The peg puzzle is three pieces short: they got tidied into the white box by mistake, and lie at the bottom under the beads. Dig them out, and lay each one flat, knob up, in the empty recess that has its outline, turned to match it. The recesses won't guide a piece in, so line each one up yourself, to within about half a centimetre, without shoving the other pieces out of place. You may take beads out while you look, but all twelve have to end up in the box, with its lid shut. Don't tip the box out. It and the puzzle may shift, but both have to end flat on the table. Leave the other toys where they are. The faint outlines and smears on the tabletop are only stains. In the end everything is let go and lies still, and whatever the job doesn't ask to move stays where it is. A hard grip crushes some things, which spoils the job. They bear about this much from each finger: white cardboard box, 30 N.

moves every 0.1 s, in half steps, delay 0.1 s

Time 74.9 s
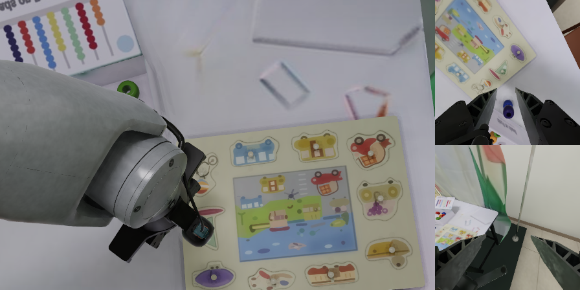C573 R602636299472558576594500535079e610600173 L461698287501600500440500420034e432562276

L453502531499514502500
L462502527500510500500e479502492
L477500517e481502495
L482502512500504500500
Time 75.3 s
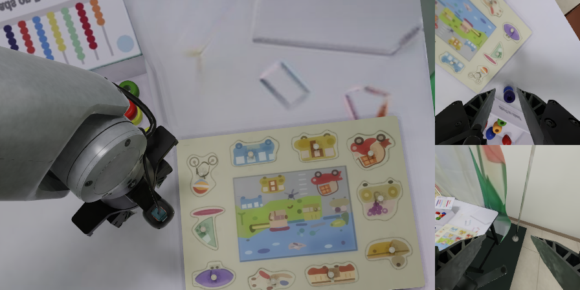C573 R602636299472558576594500535079e610600173 L452699293500600500433500426038e429562274

L480504511500508500500
L480504511502506501500
L485504509
L488502507500502500500
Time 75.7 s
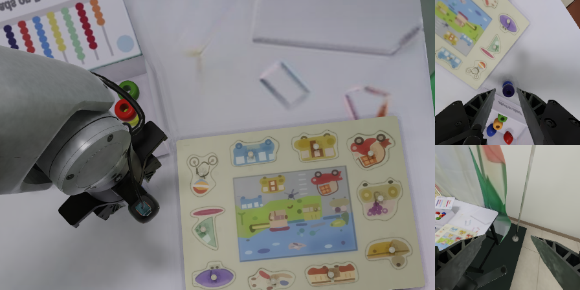C573 R602636299472558576594500535079e610600173 L449699294500600501429501429038e428562274

L490502508500504500500
L490502506
L490504506500502500500
L490504506500504500500
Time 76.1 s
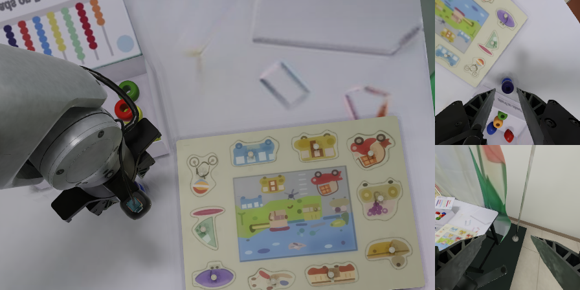C573 R602636299472558576594500535079e610600173 L447700296500600501427501431038e428562274

L495502505
hold
hold
hold
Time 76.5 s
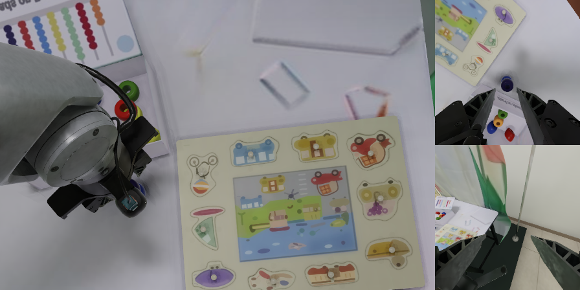C573 R602636299472558576594500535079e610600173 L446700296500600501426500432038e428564275

L499518498
L499534496
L499544496
L502546499
L502540501
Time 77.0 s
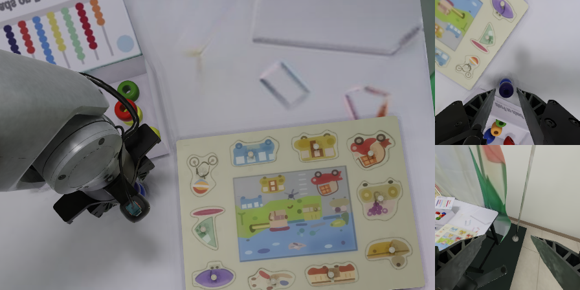C573 R602636299472558576594500535079e610600173 L446708296500600501427501432038e429568277

L501534498
L500526500
L502518501
L501510502
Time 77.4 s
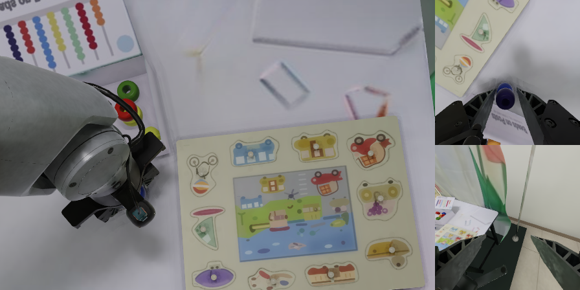C573 R602636299472558576594500535079e610600173 L446713296500600500427500432038e429573279

L501508502e492510500
L502504501500500500481e492508500
L502502499498498499481
L500500500500498500490
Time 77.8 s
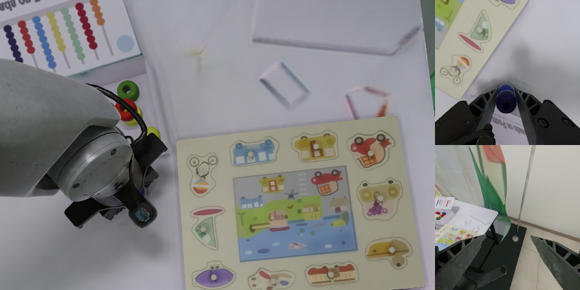C573 R602636299472558576594500535079e610600173 L446714296500600500426500432027e428575279

L500500500500500500493
L500500500500500500493
L500500500500500500493
L500476500
L500450500
L501430504502492501490
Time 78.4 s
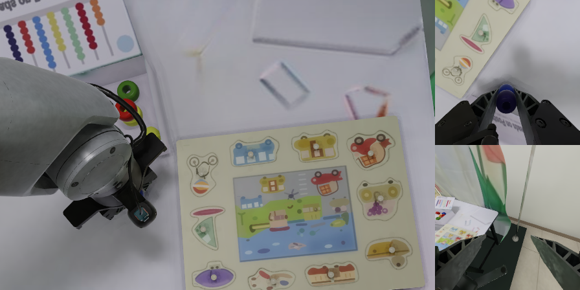C573 R602636299472558576594500535079e610600173 L446710295500600500426500432027e427571277

L499420504502482501490
L496430509502472501504e462454463
L490444514502466501500e460470465
L484464521501464498490
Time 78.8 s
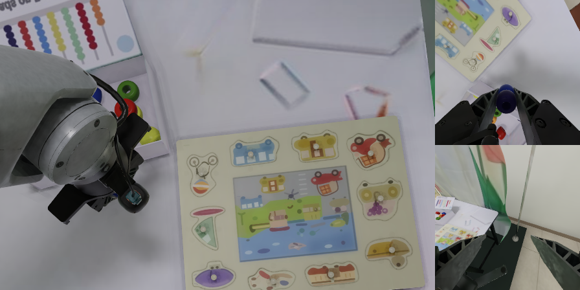C573 R602636299472558576594500535079e610600173 L445697296499600500438499421027e423563272

L472476530502464499490
L459490539502462501504
L452498541502462501500
L450502541502462501490
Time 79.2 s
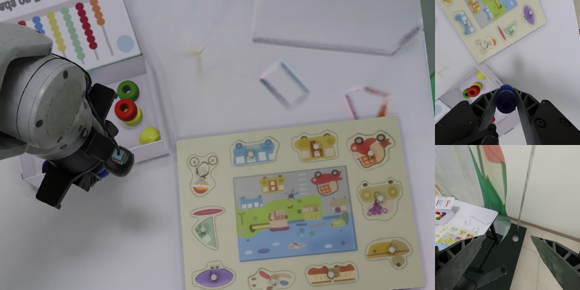C573 R602636299472558576594500535079e610600173 L439693302500600500462500408027e417562268

L449502536500462500490
L451504539500464500504
L451504539499464502500e474528495
L469502525499478502490e481520495
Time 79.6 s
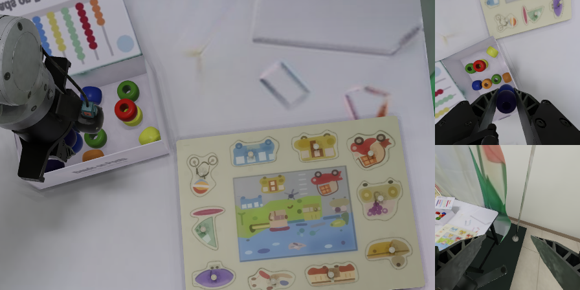C573 R602636299472558576594500535079e610600173 L428694310499600500491500400027e413566268

L478504521501480498490
L478506519500478500504
L474508520502478501500
L484506512500486500490
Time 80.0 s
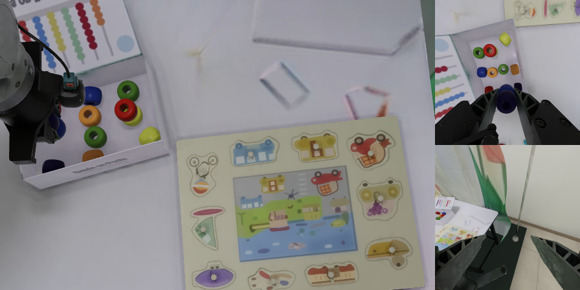C573 R602636299472558576594500535079e610600173 L424695314500600500504500400027e411569268

L487508509500488500490
L492512506500490500504
L492512506500490500500
L492510506500490500490
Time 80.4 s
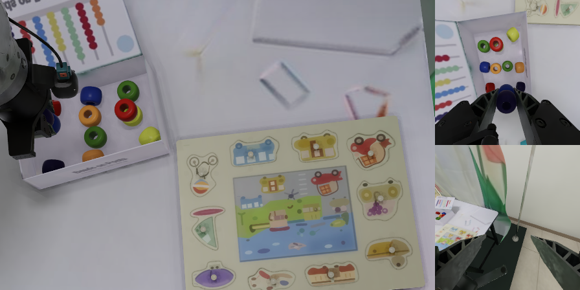C573 R602636299472558576594500535079e610600173 L422697316500600500513500401027e410572268

L494510507500492500490
L495510505500492500504
L495508505500492500500
L495508505502494501490
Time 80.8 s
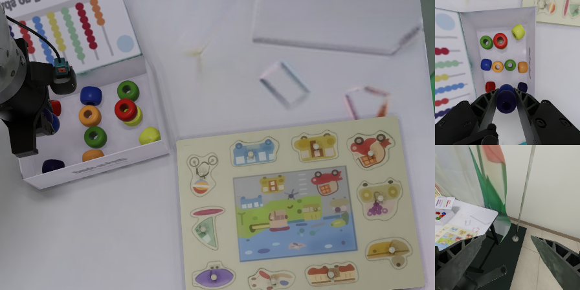C573 R602636299472558576594500535079e610600173 L421699317500600500519500402027e410574269

L495504503
L498502499500498500504
hold
L500500500499500502490
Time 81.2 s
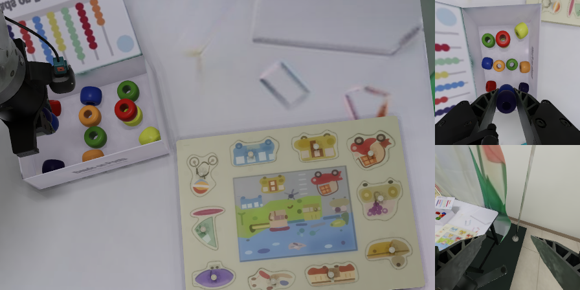C573 R602636299472558576594500535079e610600173 L420699317500600500520500402027e410575269

hold
L502500501500500500504
hold
L500500500500500500490
